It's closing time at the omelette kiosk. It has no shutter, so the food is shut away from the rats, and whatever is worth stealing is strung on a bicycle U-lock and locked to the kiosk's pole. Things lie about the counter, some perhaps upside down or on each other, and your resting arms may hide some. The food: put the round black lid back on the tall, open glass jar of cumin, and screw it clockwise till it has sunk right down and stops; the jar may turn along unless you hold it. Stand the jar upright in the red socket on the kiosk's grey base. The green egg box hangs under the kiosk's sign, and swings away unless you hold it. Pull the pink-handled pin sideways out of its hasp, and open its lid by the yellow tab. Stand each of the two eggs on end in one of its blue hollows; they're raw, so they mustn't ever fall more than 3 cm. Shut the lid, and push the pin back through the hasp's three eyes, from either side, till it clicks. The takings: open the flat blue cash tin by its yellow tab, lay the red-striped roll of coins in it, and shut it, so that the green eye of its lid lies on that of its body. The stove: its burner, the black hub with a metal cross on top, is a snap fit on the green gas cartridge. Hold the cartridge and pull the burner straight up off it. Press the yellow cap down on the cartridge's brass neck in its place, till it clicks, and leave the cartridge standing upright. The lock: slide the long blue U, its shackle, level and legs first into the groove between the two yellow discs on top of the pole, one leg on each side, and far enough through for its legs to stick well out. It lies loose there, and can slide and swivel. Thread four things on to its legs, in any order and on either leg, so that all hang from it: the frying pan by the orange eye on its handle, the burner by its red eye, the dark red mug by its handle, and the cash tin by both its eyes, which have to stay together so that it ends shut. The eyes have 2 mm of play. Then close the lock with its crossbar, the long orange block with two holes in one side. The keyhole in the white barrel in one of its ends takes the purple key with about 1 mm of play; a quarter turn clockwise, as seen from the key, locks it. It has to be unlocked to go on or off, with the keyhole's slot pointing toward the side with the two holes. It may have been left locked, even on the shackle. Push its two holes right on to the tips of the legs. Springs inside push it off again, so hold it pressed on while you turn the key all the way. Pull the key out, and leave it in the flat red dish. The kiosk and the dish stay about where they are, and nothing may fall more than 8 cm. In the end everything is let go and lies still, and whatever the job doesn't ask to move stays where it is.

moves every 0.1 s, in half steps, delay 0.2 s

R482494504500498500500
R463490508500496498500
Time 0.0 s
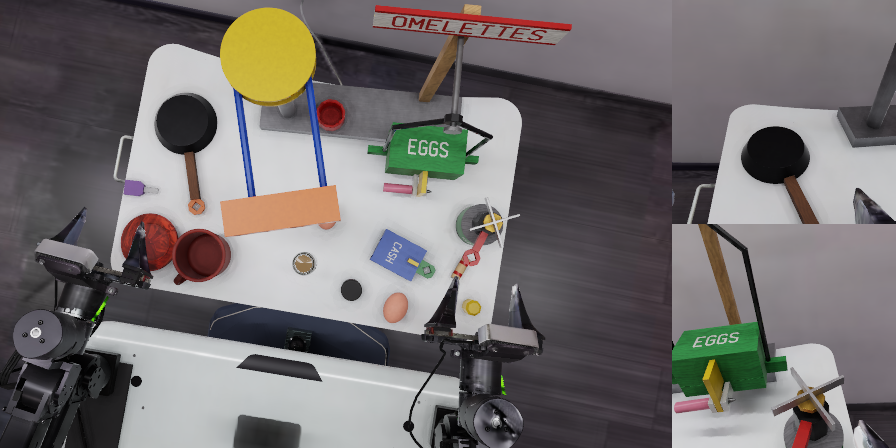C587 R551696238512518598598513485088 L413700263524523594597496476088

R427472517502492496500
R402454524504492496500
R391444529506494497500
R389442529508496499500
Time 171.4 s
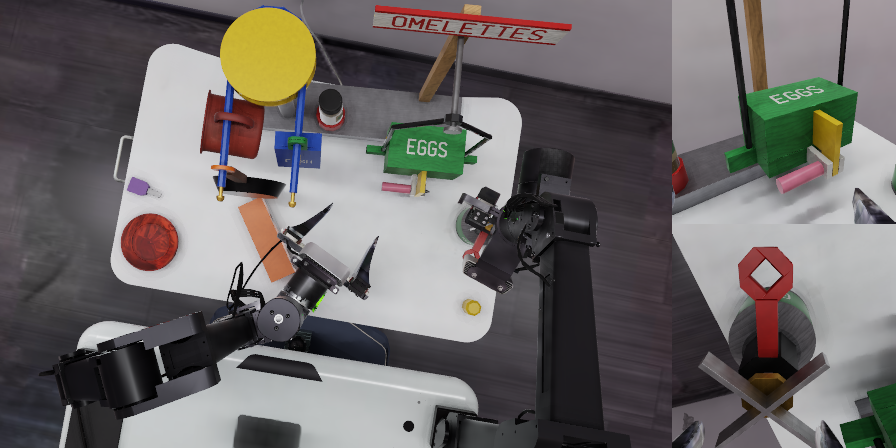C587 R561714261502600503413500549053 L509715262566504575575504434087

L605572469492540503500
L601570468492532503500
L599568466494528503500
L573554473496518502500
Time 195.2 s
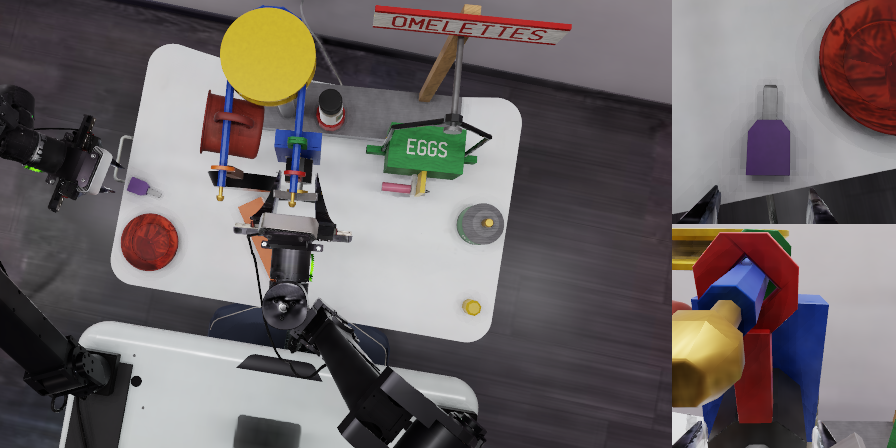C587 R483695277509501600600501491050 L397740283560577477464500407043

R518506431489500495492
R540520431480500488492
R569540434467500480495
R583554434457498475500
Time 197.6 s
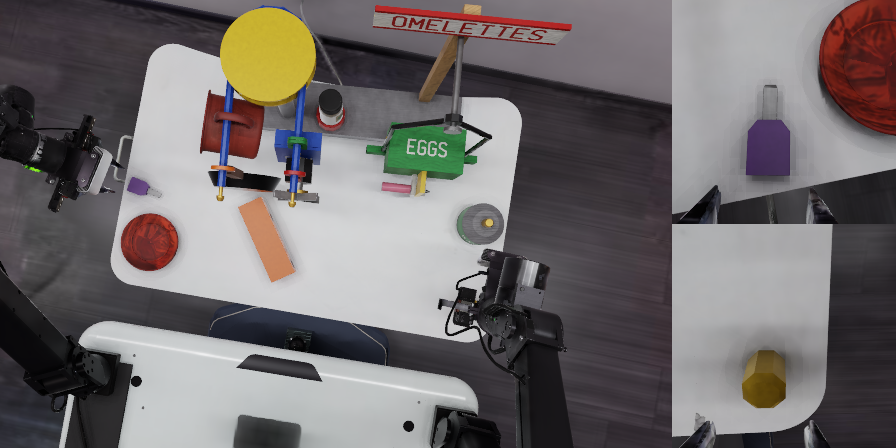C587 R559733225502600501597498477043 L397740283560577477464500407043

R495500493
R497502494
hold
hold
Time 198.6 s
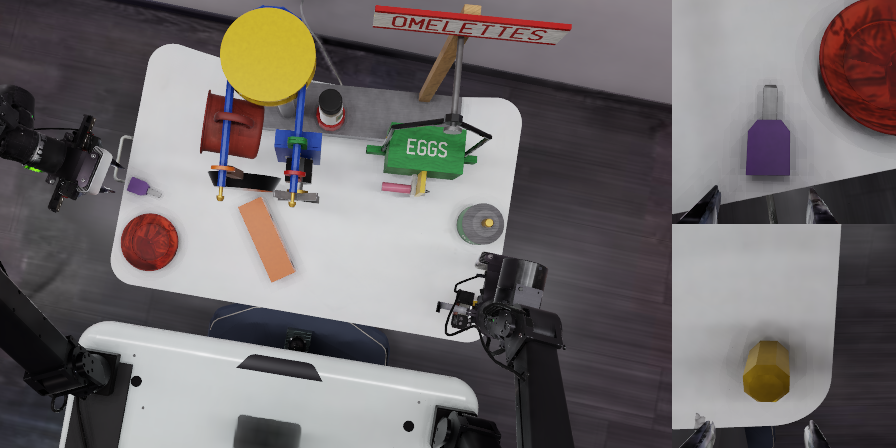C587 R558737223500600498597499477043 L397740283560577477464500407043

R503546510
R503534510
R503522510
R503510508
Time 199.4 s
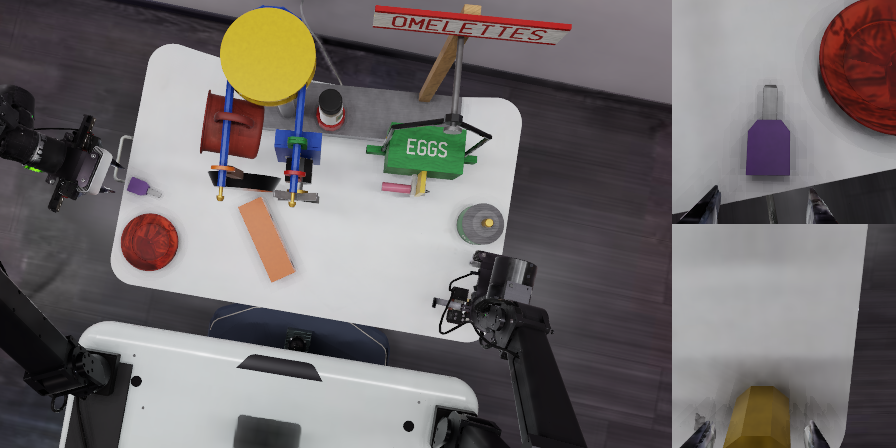C587 R558745223500600499597499477027 L397740283560577477464500407043

R500500502502500498474
R500500502502500498474
hold
R502488502
R502478502
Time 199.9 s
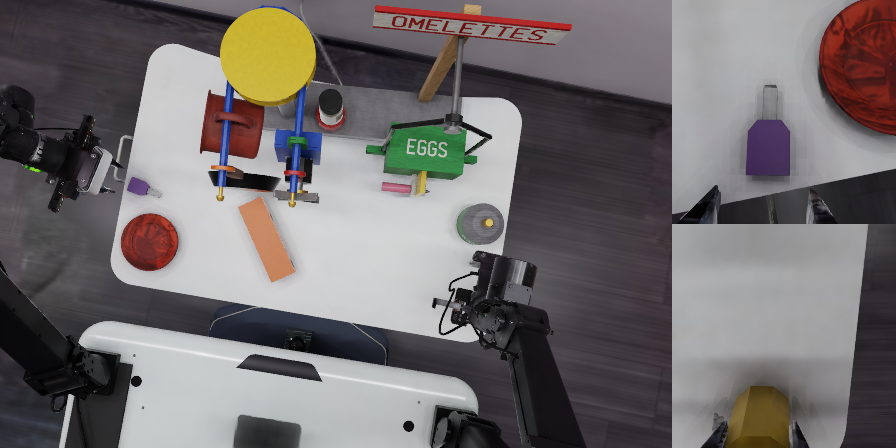C587 R558745223500600499597499477027 L397740283560577477464500407043

R504450514500506500490
R505430524498510500490
R508418547498522500490
R509416561496530500490
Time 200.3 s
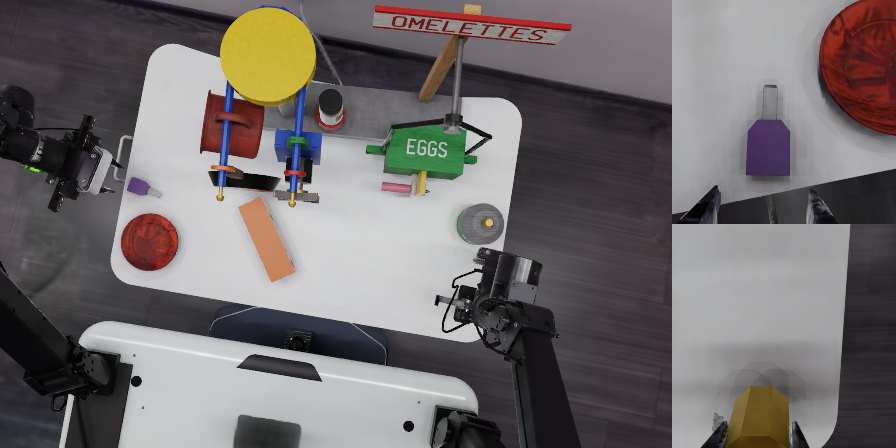C587 R559737228501600502597499475027 L397740283560577477464500407043

R509422577496532502490
R506430584494532503490
R500450572494526503490
R496468555494518501490
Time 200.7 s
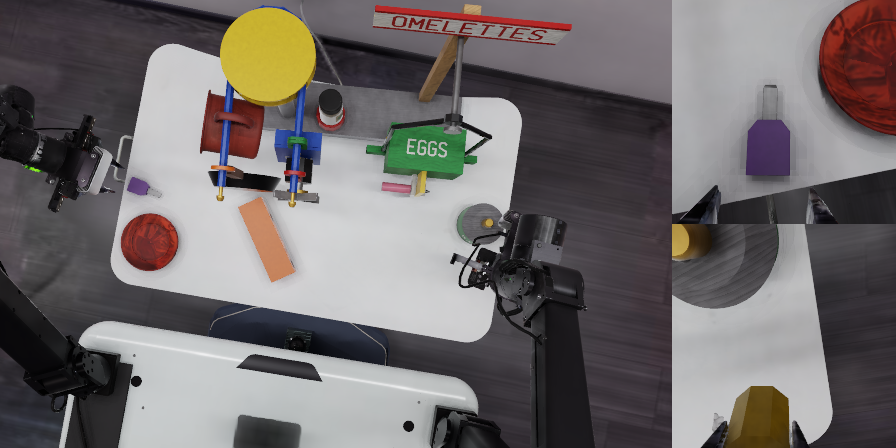C587 R562721244501600502591500458027 L397740283560577477464500407043

R497480539494512501490
R498484532496510500490
R499486524498508500490
R498492520498506500490
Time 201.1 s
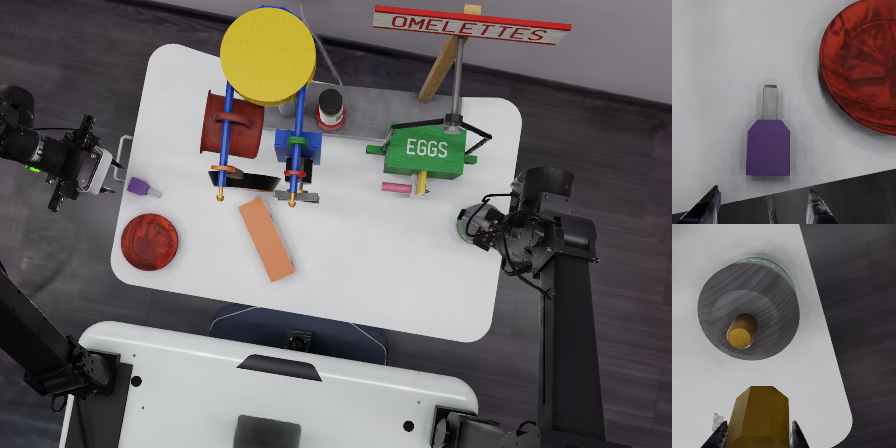C587 R562717255501600500586499450027 L397740283560577477464500407043

R498498516
R498500514498504500490
R499498512
R500496514500504500490
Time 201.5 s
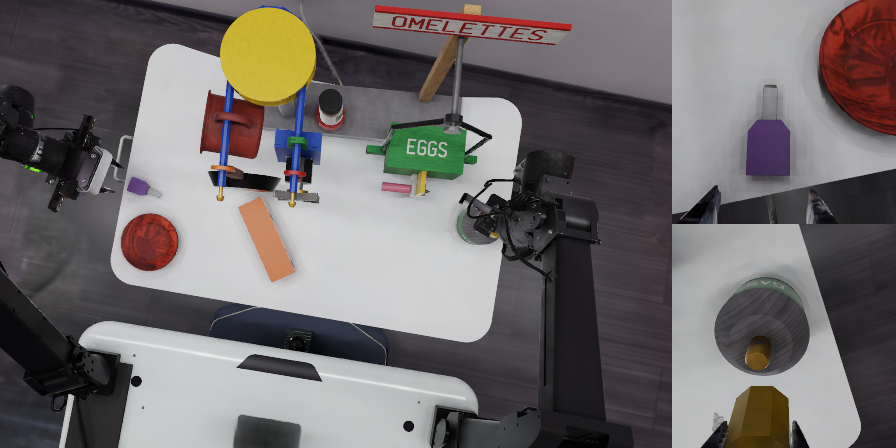C587 R562716259501600500585499447027 L397740283560577477464500407043

R499498508
R498504502
R498508502
R498506502
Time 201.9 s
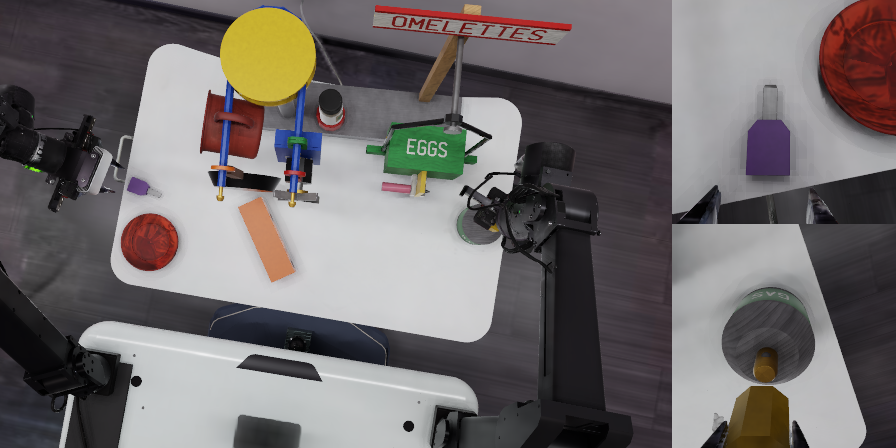C587 R562717261501600500584499446027 L397740283560577477464500407043

hold
hold
hold
hold
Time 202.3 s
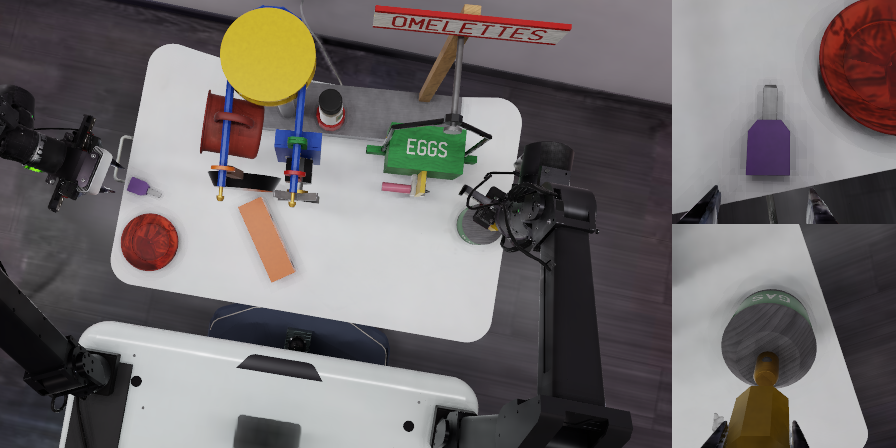C587 R562718261501600500584499446027 L397740283560577477464500407043

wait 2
R500502498
R500504500498500500490
R500508502
R502510502496500502490
R502512504
R502514502
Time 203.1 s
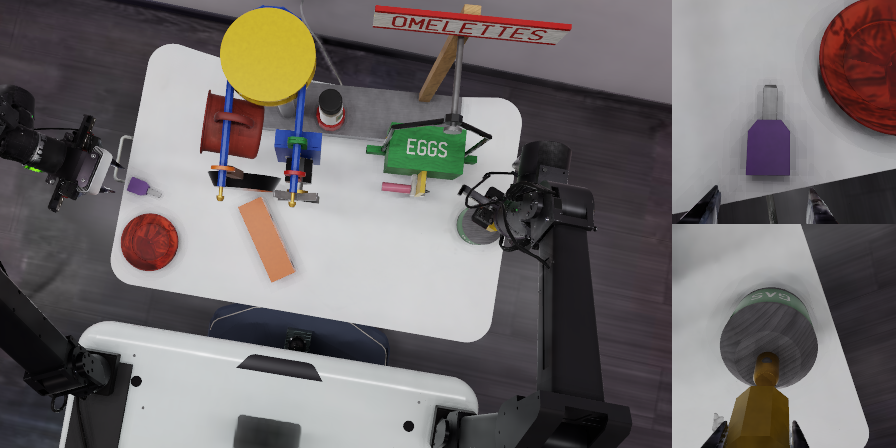C587 R561719261500600498584499446027 L397740283560577477464500407043

R500510504
R500512502
R502514502
R502514502
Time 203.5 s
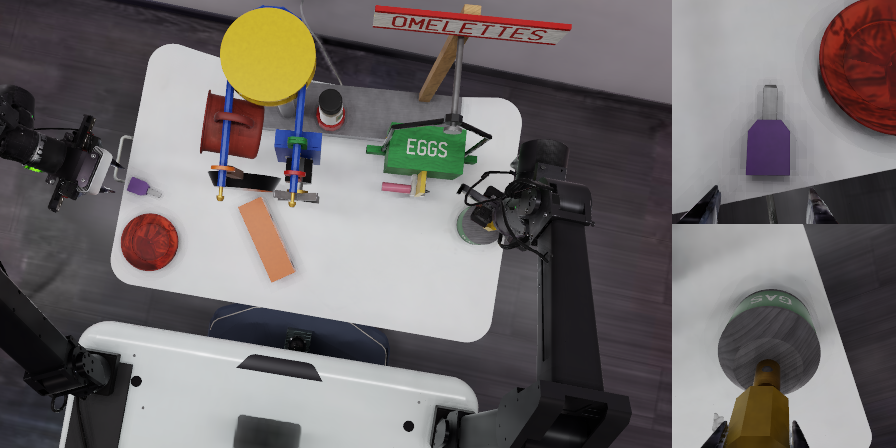C587 R561721261500600498584499446027 L397740283560577477464500407043

R502514502
R500514502
R500514502
R500514502
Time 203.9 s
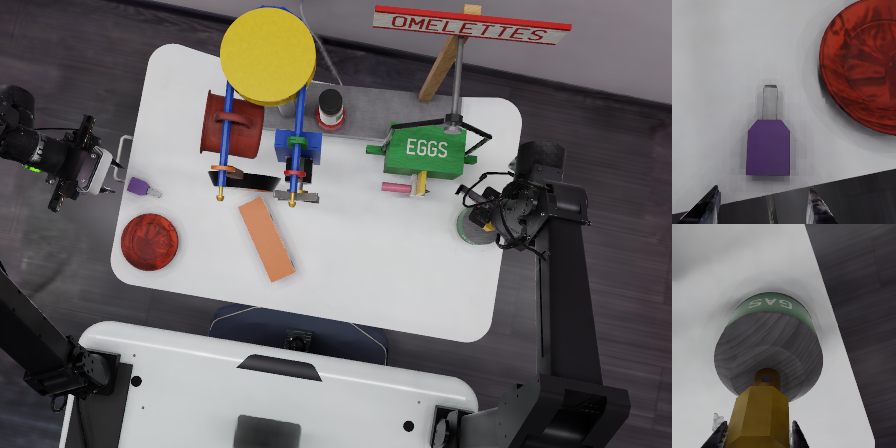C587 R562724261500600498584499446027 L397740283560577477464500407043

R500516500
R500514500
R500514500
R500518500
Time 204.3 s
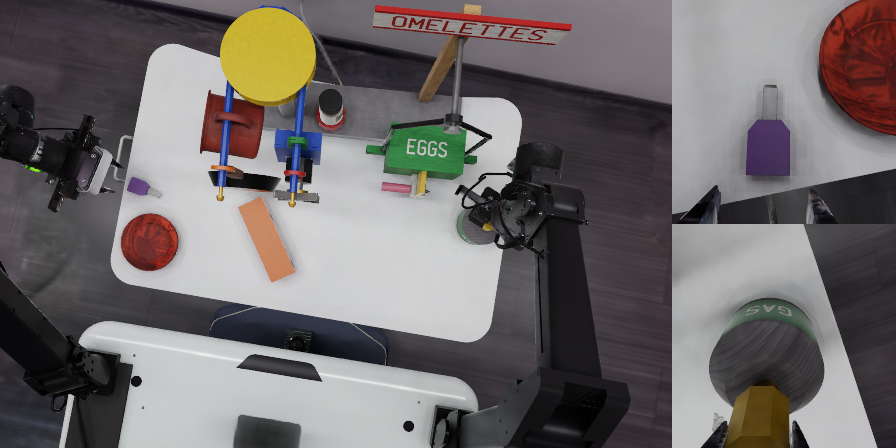C587 R562726261500600498584499446027 L397740283560577477464500407043

R500516500
R500510500
R500508500
R500506502
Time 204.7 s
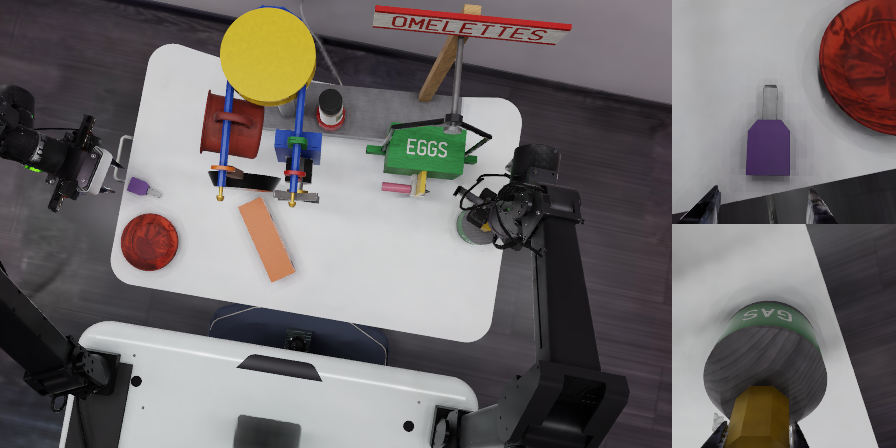C587 R562728261500600498584499446027 L397740283560577477464500407043

R500504502
R500504502
R500504502
R500504502
R500504502
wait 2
R500504502500500500516
R500504502500500500516
R500502502500500500513
R500496498
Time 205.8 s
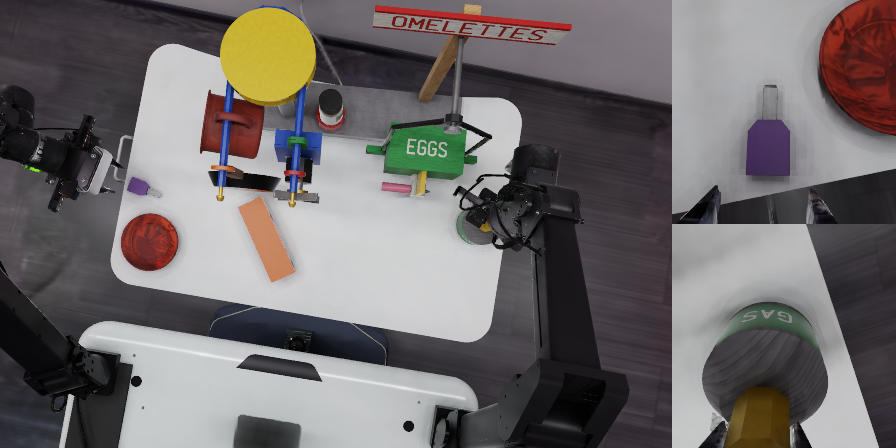C587 R562730261499600497584499445040 L397740283560577477464500407043

R500496498
R500496498
R500496498
R500486498
R500476498
R489458489502496498521
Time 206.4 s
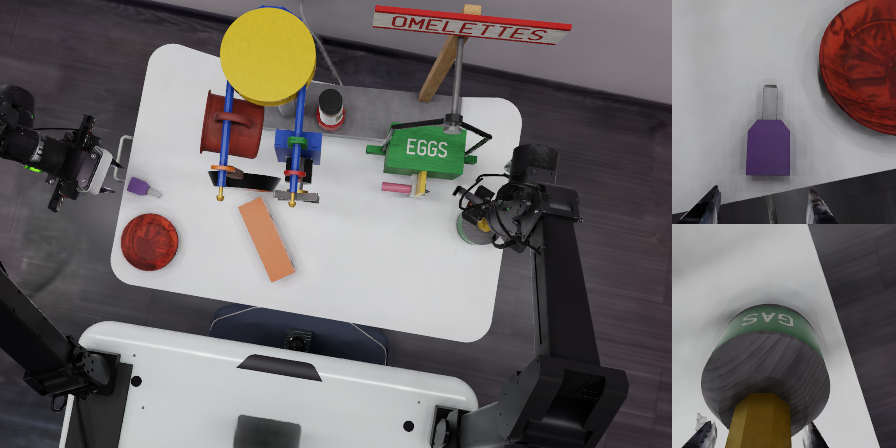C587 R562728261499600497584499445041 L397740283560577477464500407043

R477446479504492498521
R449450458509484493511
R431462442511476491500
R410476452523462489500
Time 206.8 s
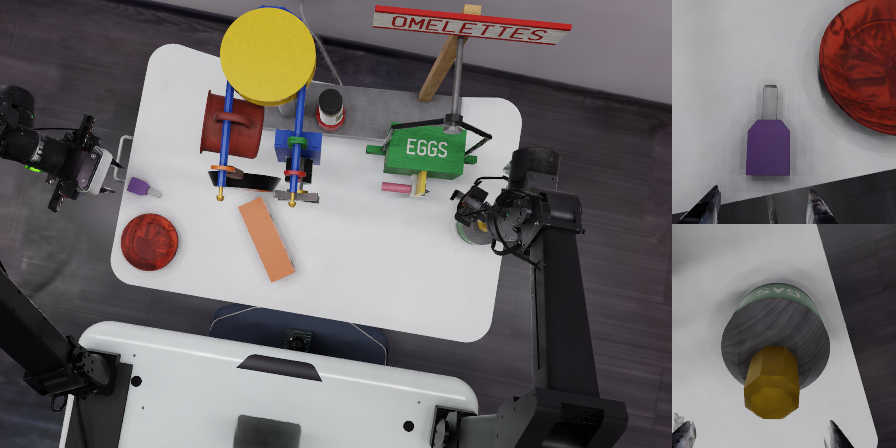C587 R557720257501600501587499450062 L397740283560577477464500407043

R402486469535452488500
R392494487543444489500
R387496497547440490500
R385500501549442492500
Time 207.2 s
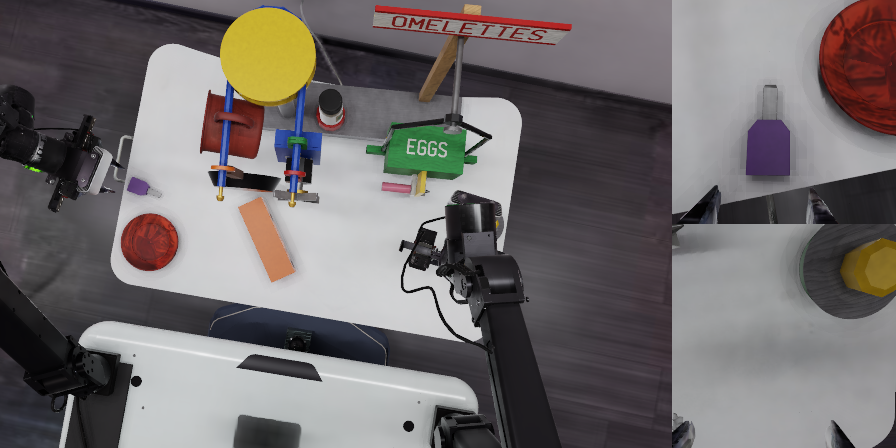C587 R533717247503597523599501485062 L397740283560577477464500407043

R384500504548446496500
R384512508540458499500
R383520514532470502500
R385532516525480505500
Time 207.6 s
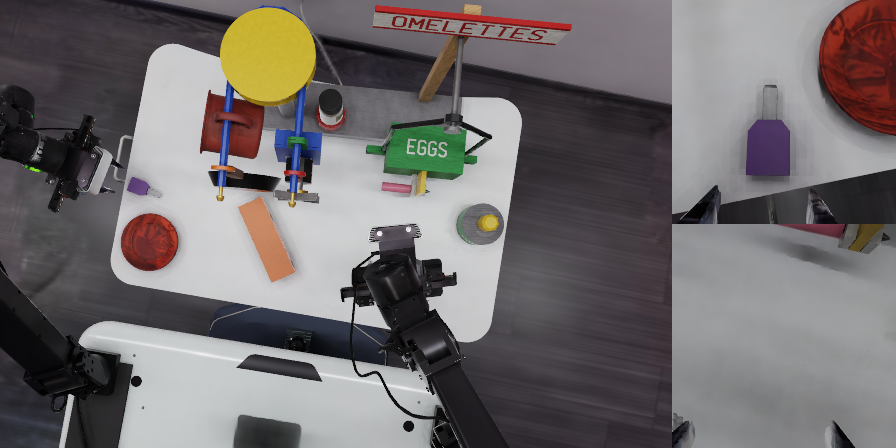C587 R514719245493589545598499517062 L397740283560577477464500407043

R387538515521486506500
R385540514519488508500
R383538514517490510500
R385532516518490512500
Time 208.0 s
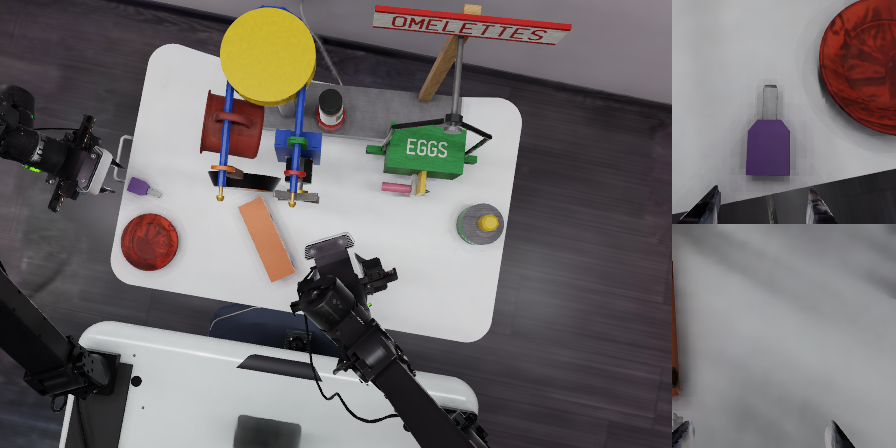C587 R492728245485584552595497532062 L397740283560577477464500407043

R389532515518490512500
R417522514513494511500
R441512513511496509500
R471500513509500505500
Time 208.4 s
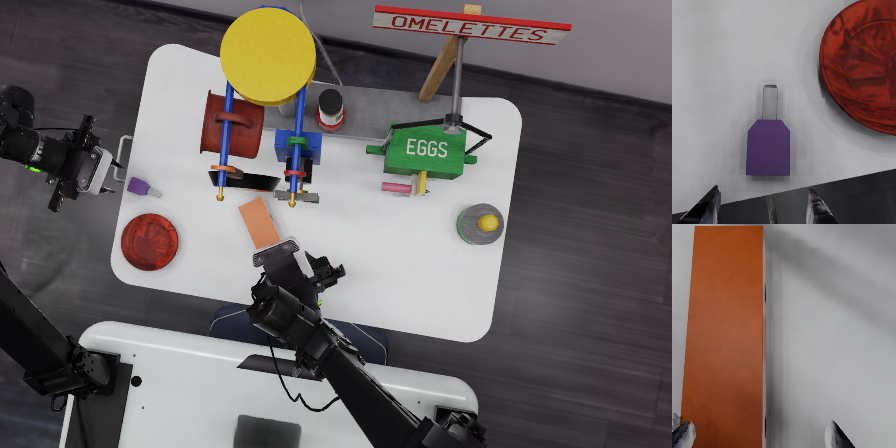C587 R472736245476580555592500540062 L397740283560577477464500407043

R487496510506502503500
R495494509504502502500
R495496509
R497496506
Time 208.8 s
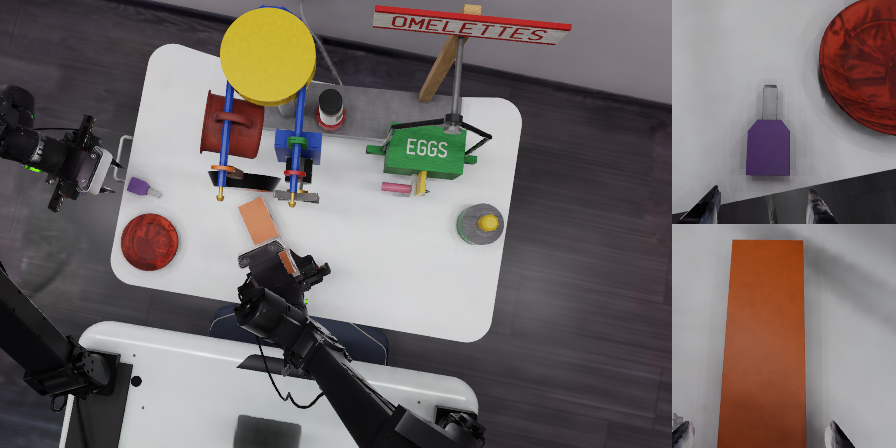C587 R469737246475578557591500541062 L397740283560577477464500407043

R497498506
R499498506
R498498504
hold
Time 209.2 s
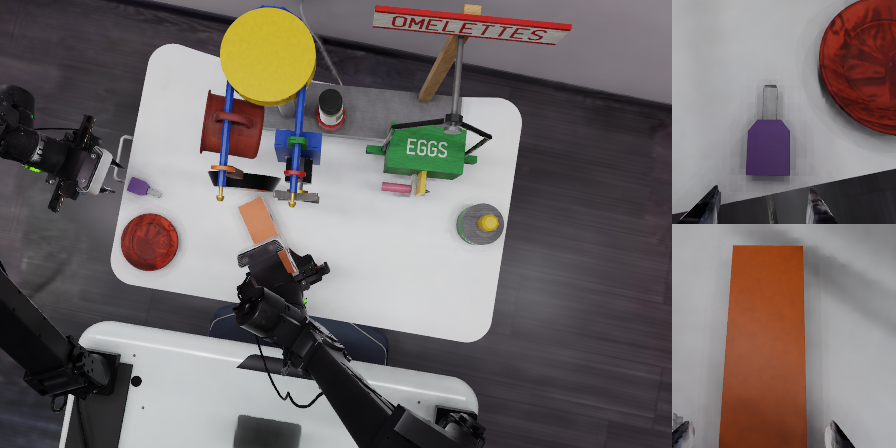C587 R469736247474578558592500540062 L397740283560577477464500407043

hold
hold
R498504504 L502504500
R497508508 L506508497
R494518515 L515520494
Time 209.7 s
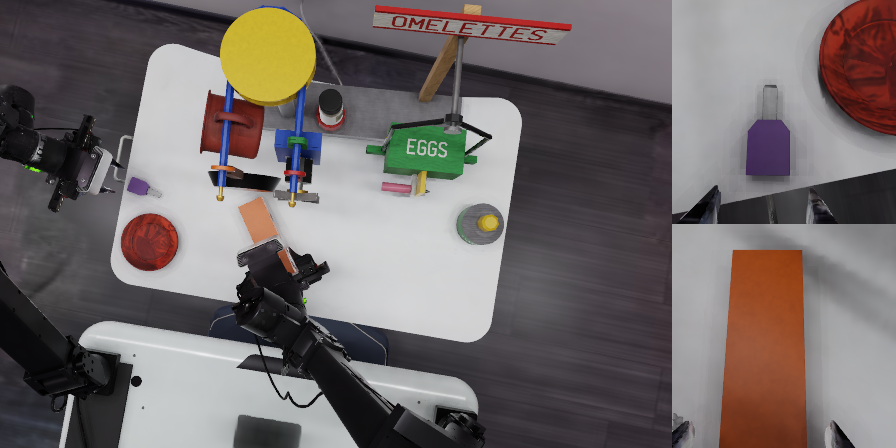C587 R469737247475577558592500540062 L397740282560577477464500407043

R488526522502500502500 L523530493
R487532524 L528532495
R485530526 L528534497
R488520520 L522526499
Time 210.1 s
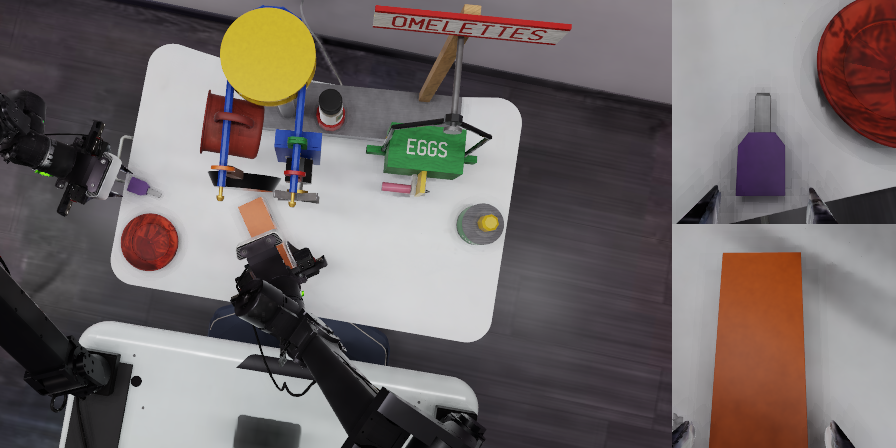C587 R467742251475577559592500539062 L401744280559577476463499407043

R491514511 L516518500
R494506503 L508506501
R496502500 L504502502
R496500498498498500460 L504500504502498496460
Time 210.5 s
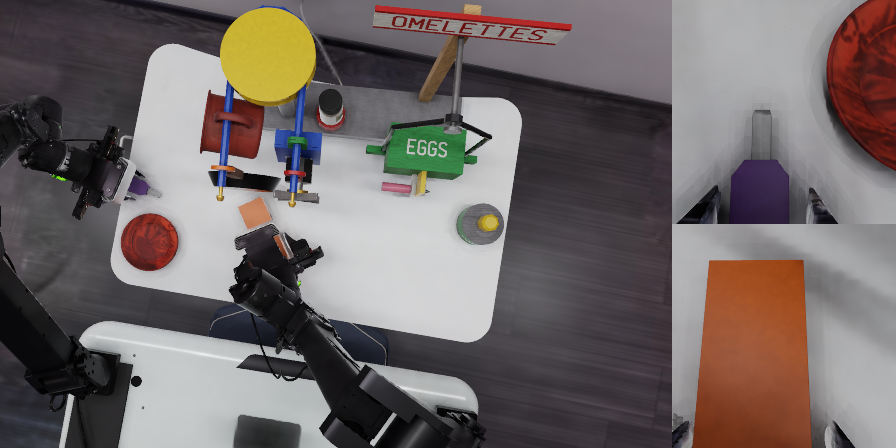C587 R466745254475576560592500539062 L404748280559578477463500407043

R498502498498498500460 L504500502502498496460
R500504496498498500460 L504500502500498498472
R500504496498498500460 L502500502500500498473
R502504496498498498460 L500500502500500498473
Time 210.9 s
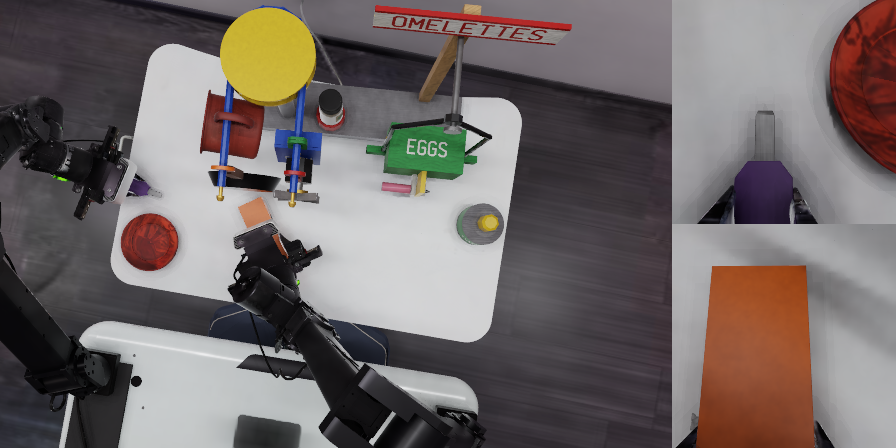C587 R466744254475576560592500539046 L404748280560577477464500407028

R502502498498500498460 L500500500500500500473
R502492498 L500488500
R502478496 L500476500
R498450486498496498490 L508442497500498500490
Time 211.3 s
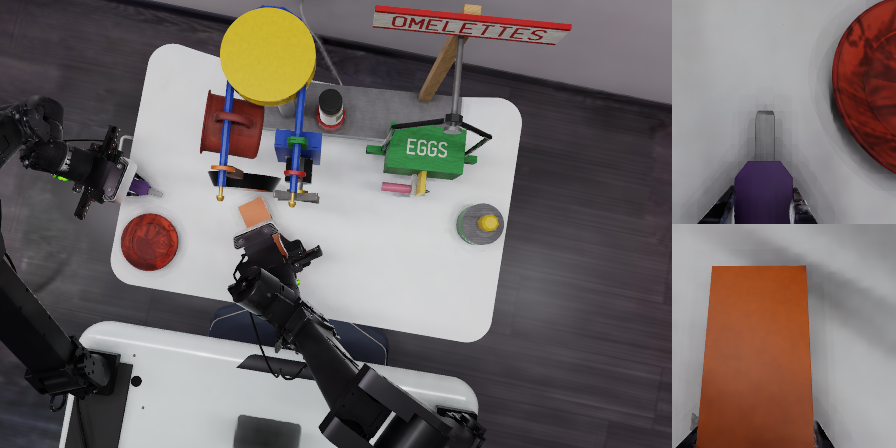C587 R466744254475576559592500539046 L404748280560577477464500407028

R489424479500492498490 L516412496500496500490
R485392474500482498490 L533388490500490500490
R487378471498472496490 L547378484500486498490
R496370470497466494490 L552374484498484496490
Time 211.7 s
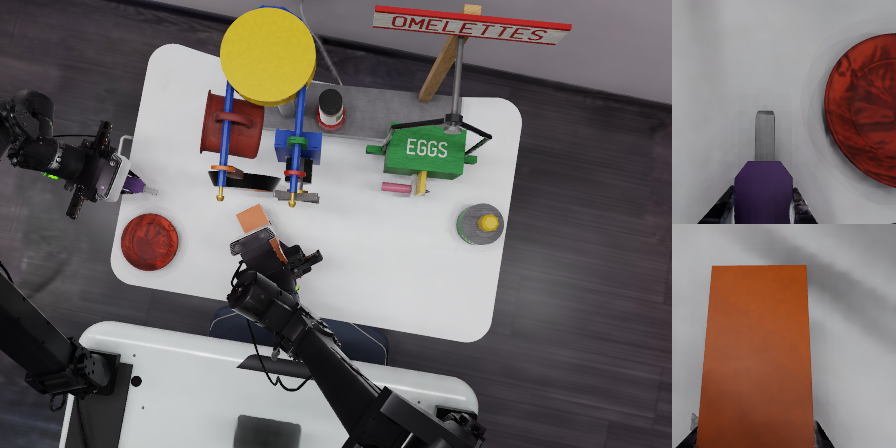C587 R465734249473580554589499545046 L407734280560578480466501406028

R502370470497464494490 L552376484498482496490
R505372477497458492490 L552376484498482498490
R506372485495452493490 L553374486498484498490
R508378501498438496490 L551374486498484498490
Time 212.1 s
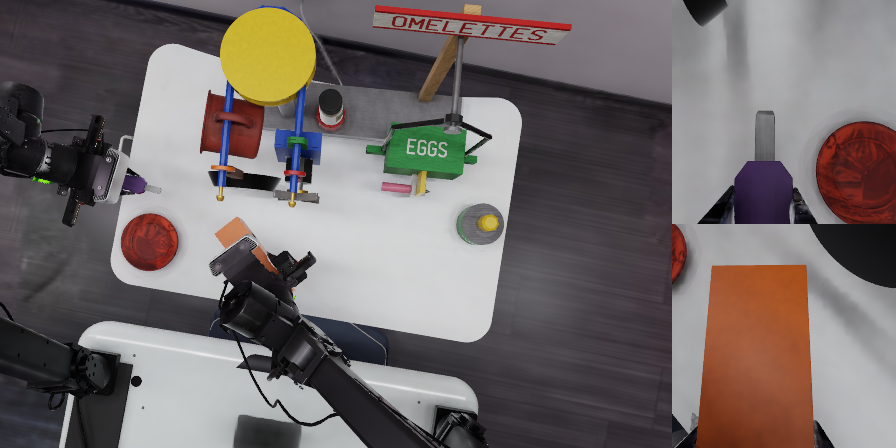C587 R465710244465583544576498565046 L417710277562577486475502403028

R510384513498426500490 L550374484498482498490
R508388519505420509490 L550378484498482498490
R504392520508418515490 L551382486498482496490
R502416518508434517490 L537410488498486498490
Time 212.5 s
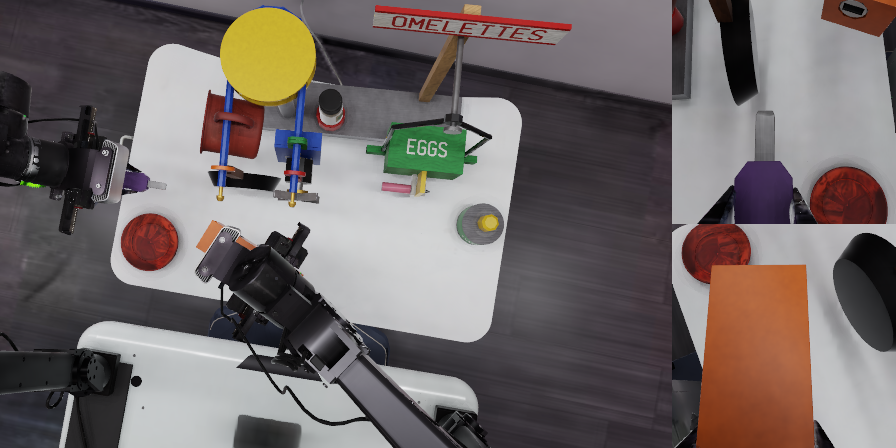C587 R467688248450583524544500590046 L426686275563577493484503401028

R500436516508448517490 L525436491498490498490
R497464510503470512490 L512470497498494498490
R493478507501484508490 L504488500
R492484499501492506490 L500494500
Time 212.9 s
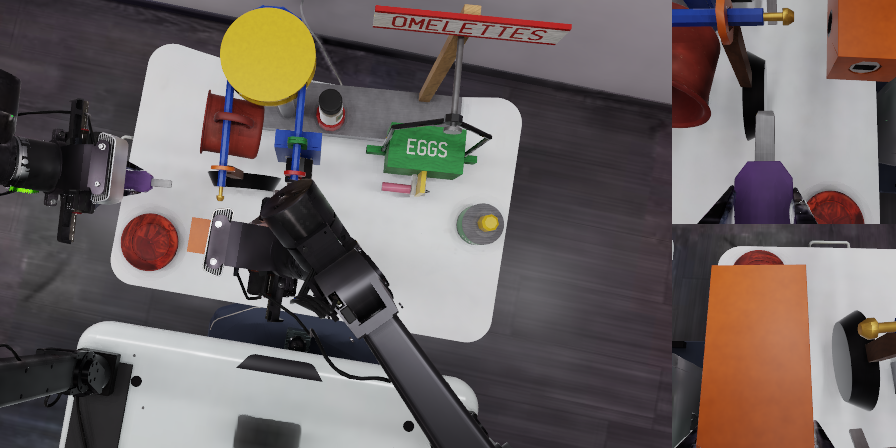C587 R469677254439579510514499599046 L432674273564577496491502400028

R492482497501496508490 L500494502
R491482495501498508490 L502494502
R491482495501498508490 L502494502
R491482495501498508490 L500494502
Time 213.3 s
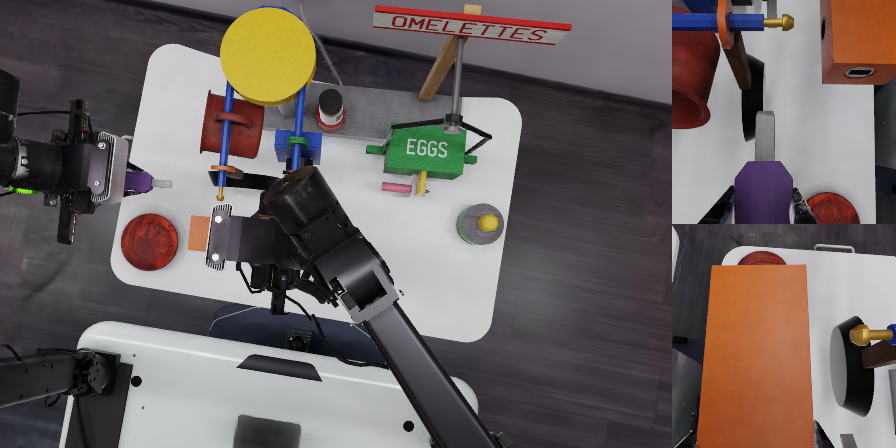C587 R469677254439579508512499599046 L432674273564577495491501400028

R491482495501498508490 L500496502
R494482497501498506490
R496488498
R498494498
hold
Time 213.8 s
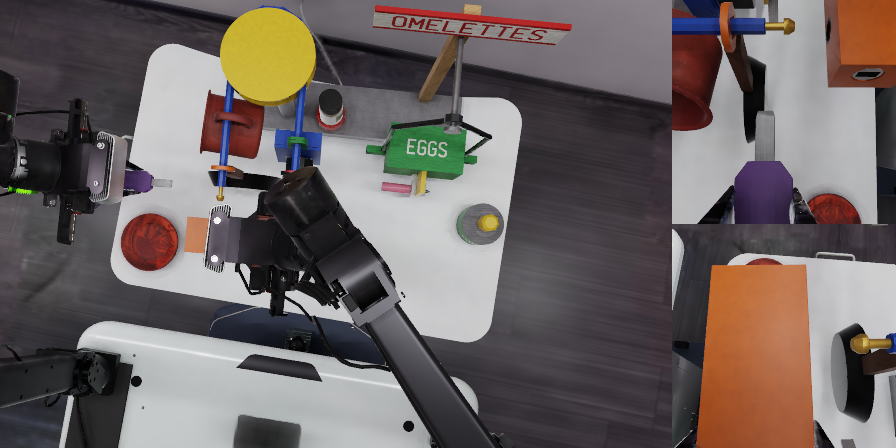C587 R468675254437577508511499599046 L432673273564577496491502400028

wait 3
R500498502
R498496504
R499496510
R500500516498500500490
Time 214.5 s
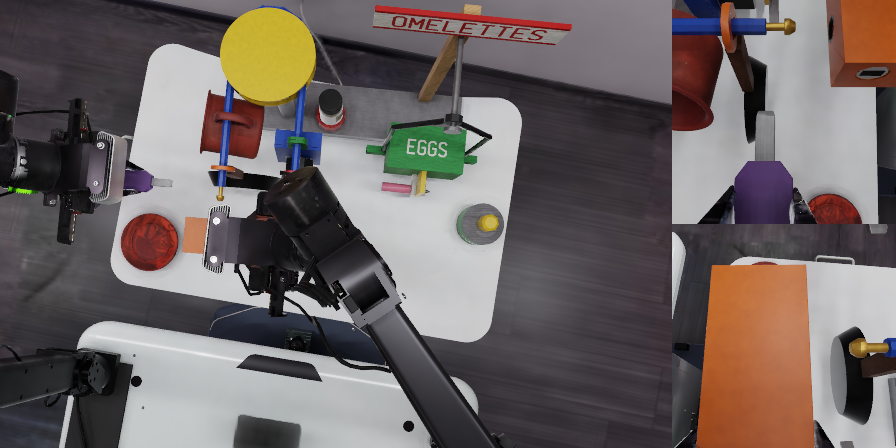C587 R468674254436577508511498599046 L432673273564577496491502400028

R503506522
R505504524
R505504526
R503506524
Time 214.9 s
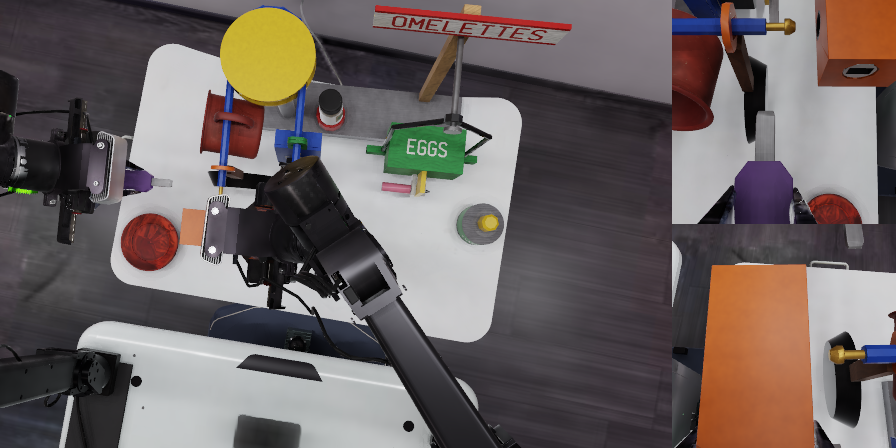C587 R468673258436576508512499599046 L432673273564577496491502400027

R503508524
R505508524
R505506530
R504502534
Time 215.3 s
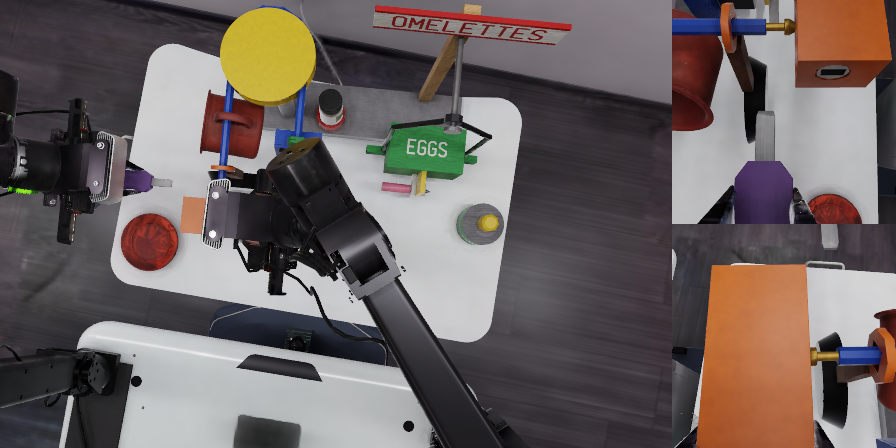C587 R468674261436577506511501599046 L432673273564577496491502400027

R502502530
R501504524
R501504522
R502506520
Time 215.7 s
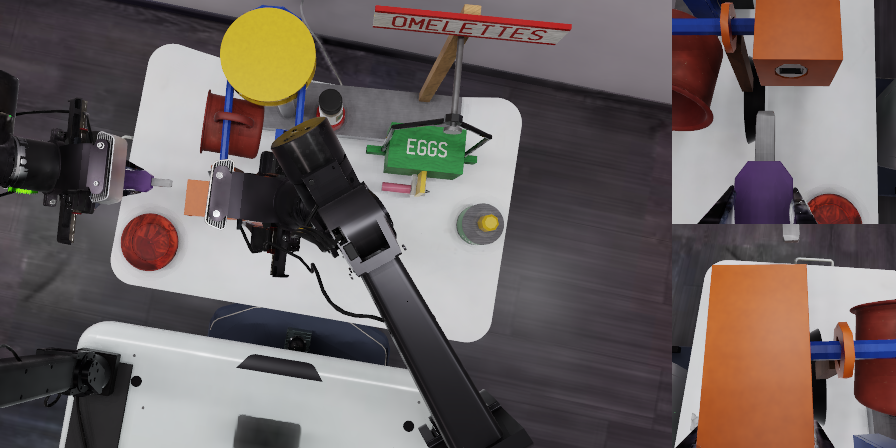C587 R468674267436577507512500599046 L432673273564577496491502400027

R502506518
R503506524
R502508530506502501490
R502508530508502501490
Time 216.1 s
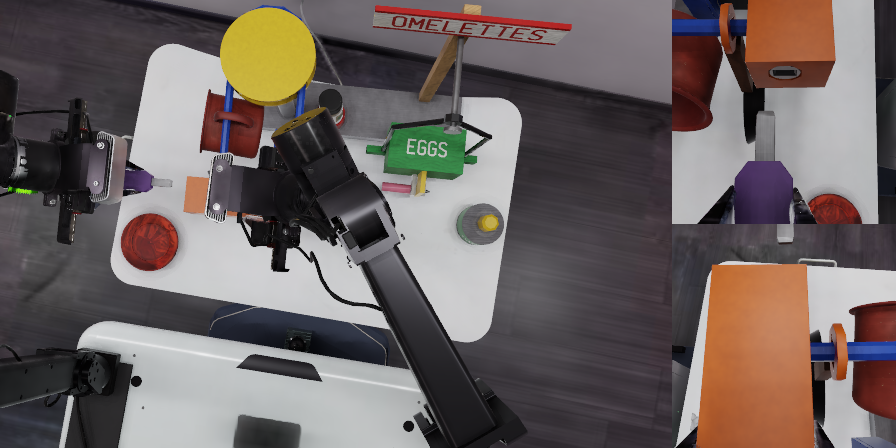C587 R468674267436577505511502599046 L432673273564577496491502400027

R502508530508502499490
R504508530508502499490
R503508528508502497490
R505508526508502497490
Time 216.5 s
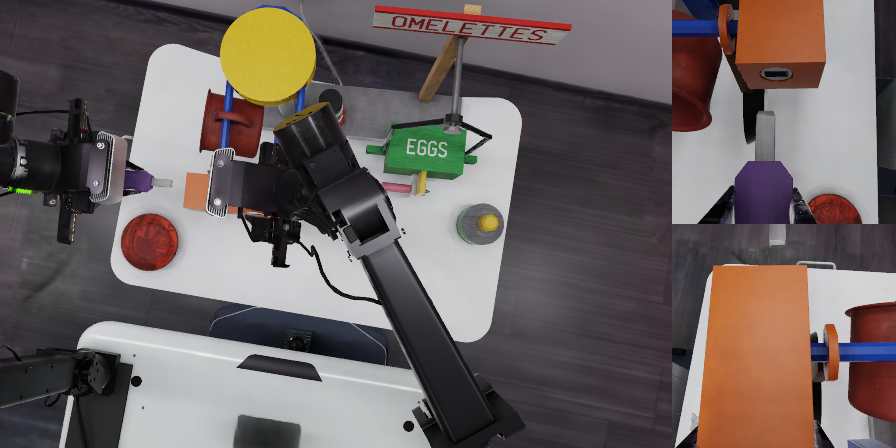C587 R468674268435576505510503599046 L432673273564577496491502400027

R505510524508502497490
R505510524508502497490
R505510524508502497490
R505508522508502497490
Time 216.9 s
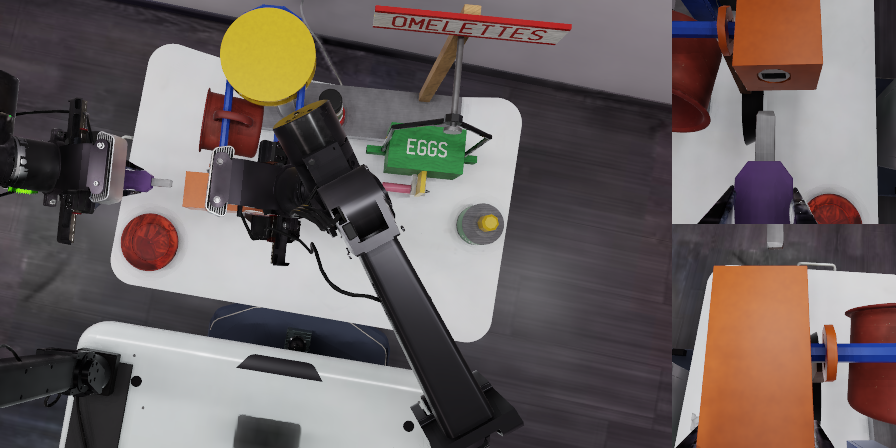C587 R468674269435576505510503599046 L432673273564577496491502400027

R504508518506502497490
R504508516506502497490
R504506514506502497490
R504506516506502497490 L502500500
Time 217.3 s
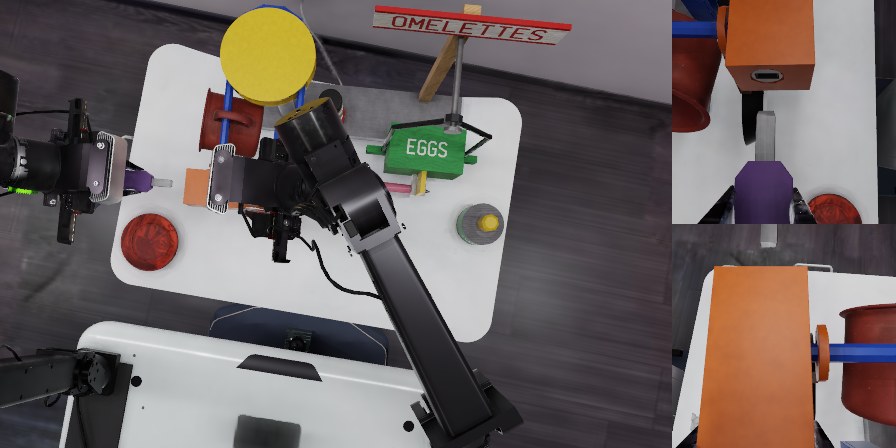C587 R468674269434575505510502599046 L432673273564577496491502400027

R504508516506502497490 L506500499498500500490
R504508514506502497490 L510500499
R504506516506502497490 L514500500496500498490
R504508516505502495490 L512500501
R504508514505502495490 L514500500
R506508513505502495490 L516500500
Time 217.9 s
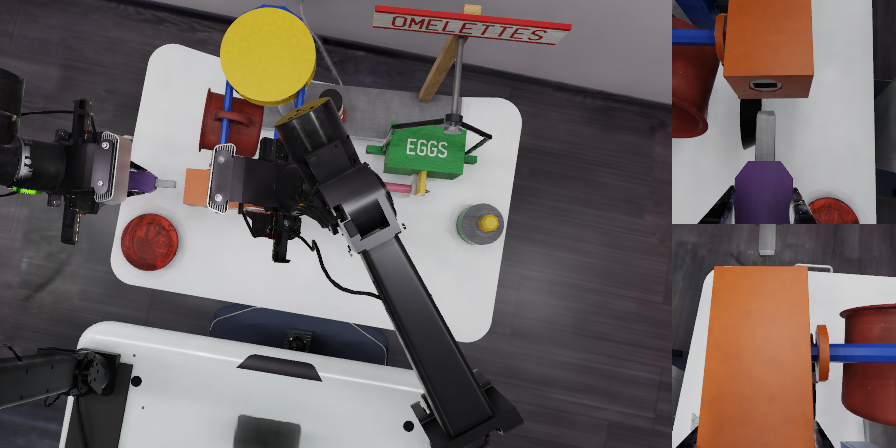C587 R468674269434575505510502599046 L434673273565576495491501400027

R506508515505502495490 L516502502
R504508516505502495490 L516502502
R506508513505502495490 L516502500
R506508513506502497490 L516502500
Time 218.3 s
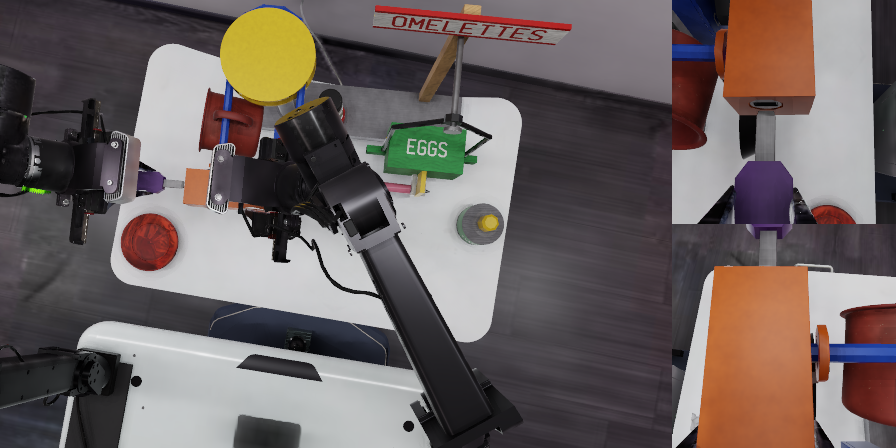C587 R468674269434575505510502599046 L437673273565576495491501400027

R504508516506502497490 L510500501
R504508516505502495490 L510500501
R504508514505504495490 L514500500
R506508513505504495490 L516500500
